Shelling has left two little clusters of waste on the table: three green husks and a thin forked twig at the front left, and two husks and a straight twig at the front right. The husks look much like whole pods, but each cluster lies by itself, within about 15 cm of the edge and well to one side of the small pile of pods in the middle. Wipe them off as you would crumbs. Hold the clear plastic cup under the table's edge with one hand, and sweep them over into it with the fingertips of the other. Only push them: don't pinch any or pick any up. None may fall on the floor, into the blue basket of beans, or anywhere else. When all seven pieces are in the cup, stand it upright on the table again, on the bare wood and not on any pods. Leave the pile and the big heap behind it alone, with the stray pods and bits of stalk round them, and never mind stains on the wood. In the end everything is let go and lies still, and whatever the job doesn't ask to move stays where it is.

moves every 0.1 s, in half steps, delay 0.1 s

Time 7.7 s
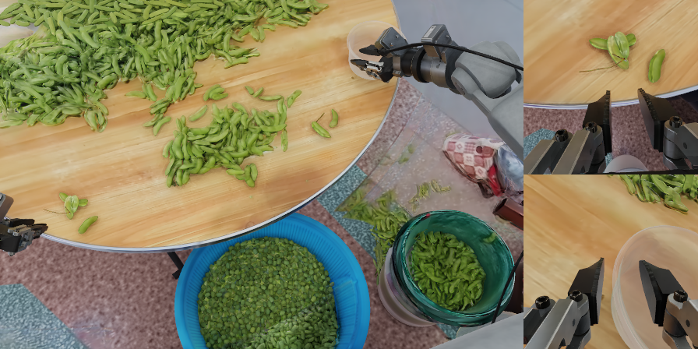C562 R550696431450560563559471575024e640650301 L403690327517588544596495473022e397595202

R496506505500500500471
R501500502500500500482
R500500500500500500493
R500502500500500500493
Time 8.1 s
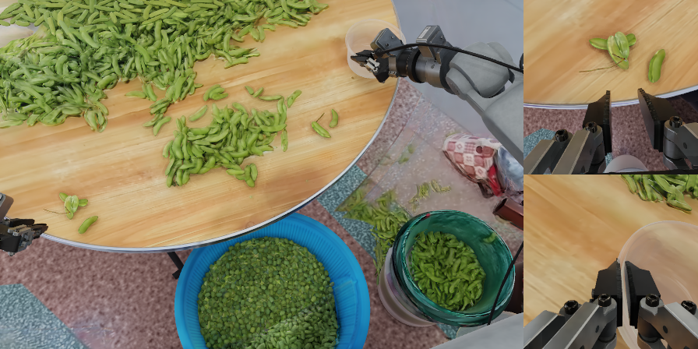C562 R550696431450559563559471575007e639650302 L403690327517588544596495473022e397595202

R500502500500500500493
R504482495
R509464490
R512448487
R511440484
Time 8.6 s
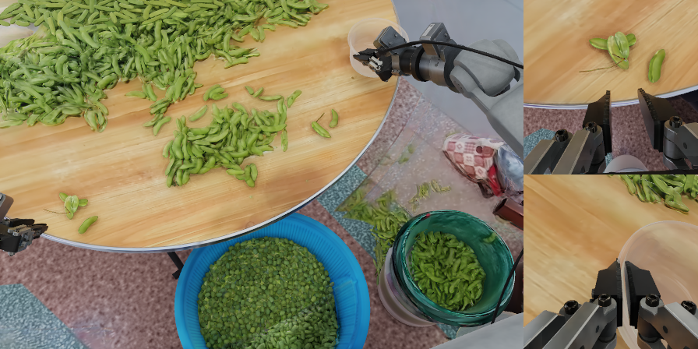C562 R552692430450560563559471575007e641648301 L403690327517588544596495473022e397595202

R505460491
R499482498
hold
hold
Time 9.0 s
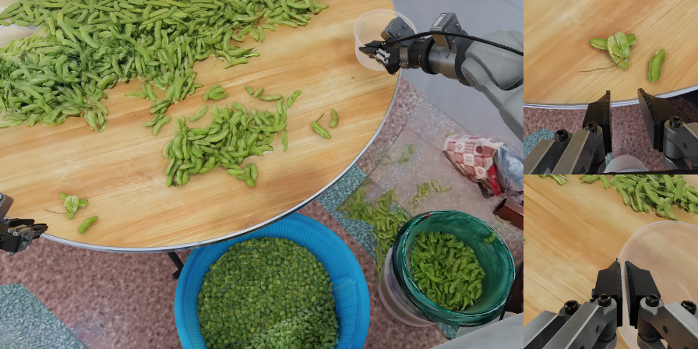C562 R552686428450559563559471575007e643646300 L403690327517588544596495473022e397594202

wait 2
R485494473500494500493
R470488447500488500493
R464486437500486500493 Le504474514
R465486436500488500493 Le506468516
R465486434500488500493 L495502496
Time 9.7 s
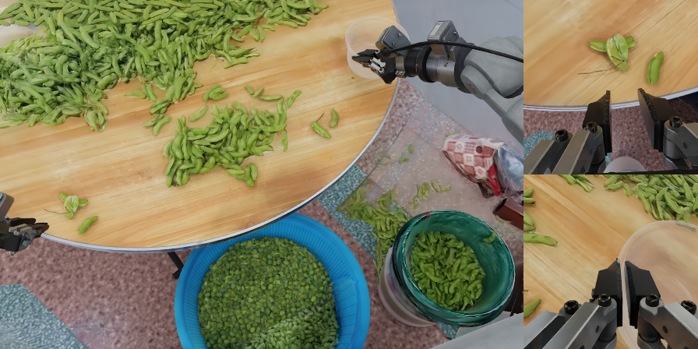C562 R546684417445560558553471580007e646644297 L403690327517588544596495472022e397592203

R465486434500486500493
R465488436500486500493e520474487
R463488435500486500493e518474487 Le509464519
R463490435501486498493 Le510458524
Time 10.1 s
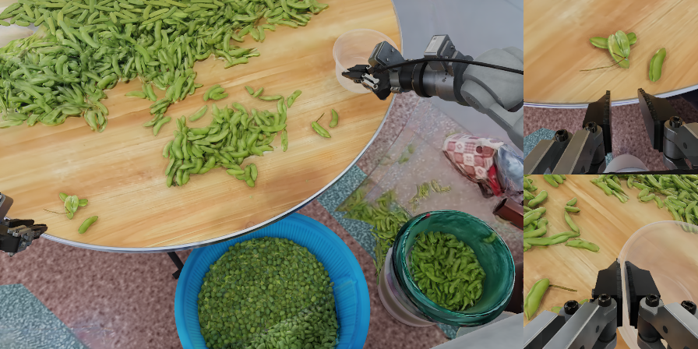C562 R538682404440560553545471584007e650640294 L404691327518588544596494472022e398590204

R461490434502486501493 L494500498
R464494431500486500493
R464496431500486500493
R463494433500486500493 Le511468520
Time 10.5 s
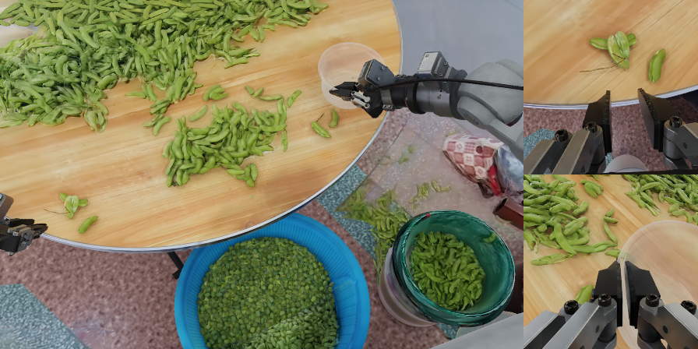C562 R531680391435559547537471588007e652638292 L403691327517588543596495472022e399586206

R463496433500486500493 Le512462522
R463496433500488500493 L497500497
R464498431500486500493
R464500431500486500493
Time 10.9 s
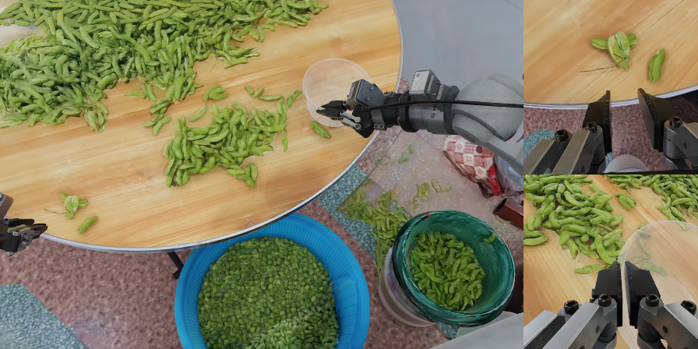C562 R523679377431559541529471591007e654636290 L403691327517588544596495472022e400582208

R465500434500486500493 Le510476517
R464502431500486500493e504488501 Le509472519
R464502431500486500493e501488502
R463500433500486500493
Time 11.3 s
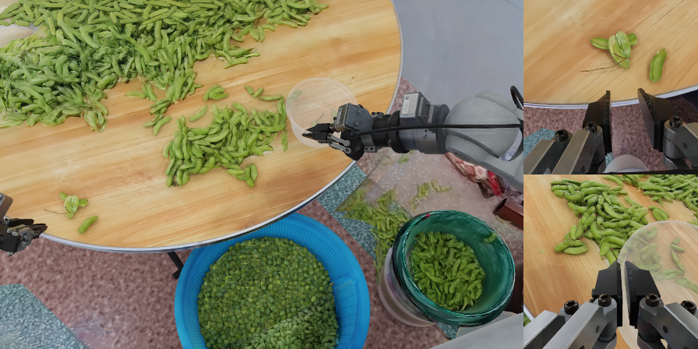C562 R516679364427559534520471594007e654635290 L403691327517588544596495473022e401580209

R463500435500486500493
R461502432500486500493
R461504432500486500493 Le506484514
R463506433500486500493 Le506484514
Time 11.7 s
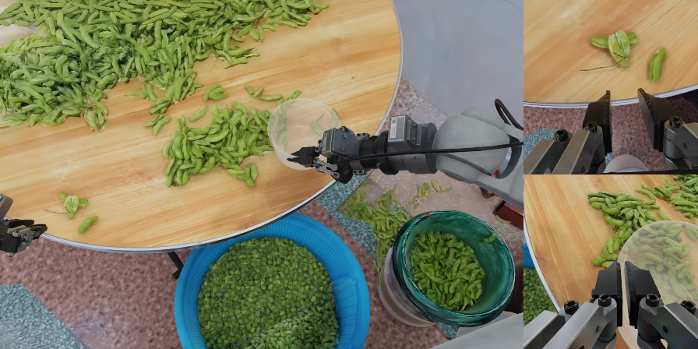C562 R508679351424559527511471595007e653636291 L403690327517588544596495473022e401579210

R463508433500486500493
R464510431500486500493
R464510431500486500493 L496502507498492499500
R464512431500486500493 L494504513496482499500
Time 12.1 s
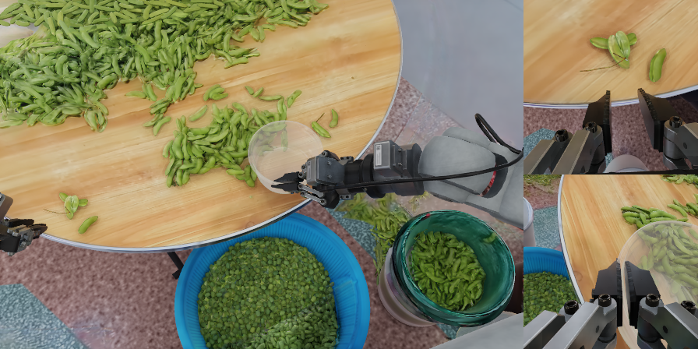C562 R500681337422559520502471596007e651639292 L402691327516588544597495475022e402578211

R463512433500486500493 L494504515496480499500
R463512433498486499493e484510520 L495504517498480499500
R464510431498486499493e481508522 L493506517496476499500e508482529
R465510434500486500493 L497508518496476499500e512476537
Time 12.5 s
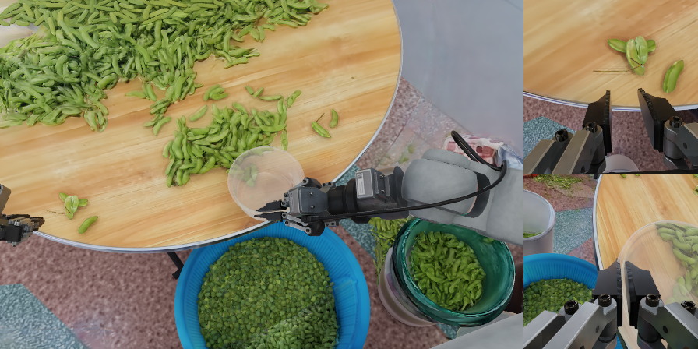C562 R493683324421559512493471596007e648643296 L400691331509589544599493492022e402577214

R465510434500486500493 L493508517496476501500
R465510434500486500493 L494510515496476499500
R463510435500486500493 L495506517496476499500
R463512435500488500493 L492506519496476499500e515478542
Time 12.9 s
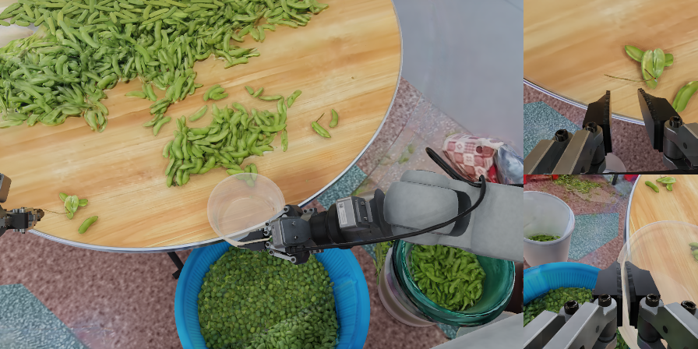C562 R486685310420560504484471594007e643647300 L397693334502590543599493511022e404575220

R462512437500488500493e466516530 L492506519496476499500e520474547
R463514435500486500493e464512531 L487508517496476501500
R459520440500486500493 L489510518496476501500
R456526443500486500493 L490506520498476501500
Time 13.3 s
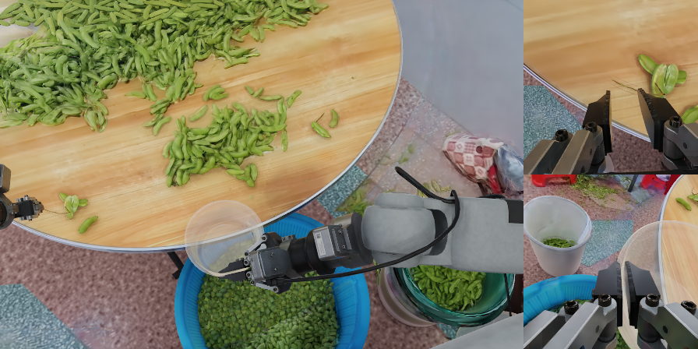C562 R478688297419559497475471592007e635652305 L395694337495592540596493529022e406572228

R457530448500488500493 L490504520498476499500
R456538458500492500493 L490506520498474499500
R452544463e447520526 L487506523498474499500e516494546
R454548466e444518527 L491506522498476499500e514498544
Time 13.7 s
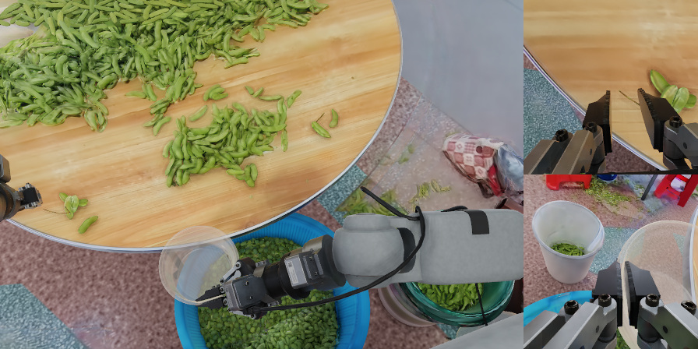C562 R467696287419559493471470591007e623659309 L393695341488592536587492548022e408572236

R452548471499496498493 L486506521498476501500
R450552479 L488506519496474501500
R450554487 L489506522496474501500
R450554485500498500493 L489506524498474499500e488536519
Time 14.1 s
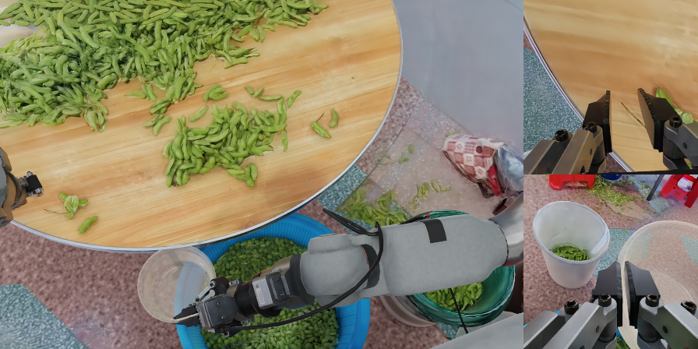C562 R458704283420559492469471590007e613664312 L390697344483593531578494562022e409573242

R447554489e442514514 L488506521498474499500e480546513
R446554493e439510516 L492508521499474498500
R447552497 L493506523498476499500
R444550500 L489508522498474499500e476566510
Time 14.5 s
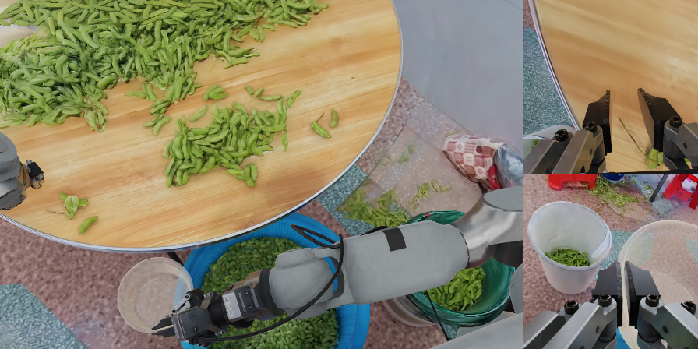C562 R447713281420559490468471590007e601668314 L388698347477594525566496575022e407581246

R443550504 L492510521499474498500e470582504
R441548508 L492510521499474496500
R440548512e436506506 L495508524501476498500
R440544514e436502506 L494510519499476498500
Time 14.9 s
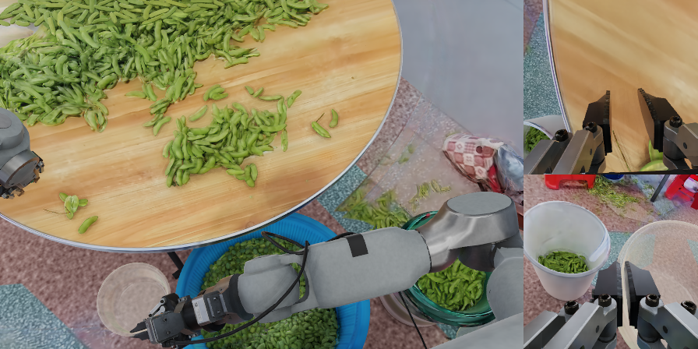C562 R435721281420559490468471590007e590671313 L384699350474594520552496586022e403593248

R440536528501504498493 L501522511499486498500e494556513
R441526539501510498493 L504530509
R448518543501512498493 L504534501
R464510529500508500493 L500522500
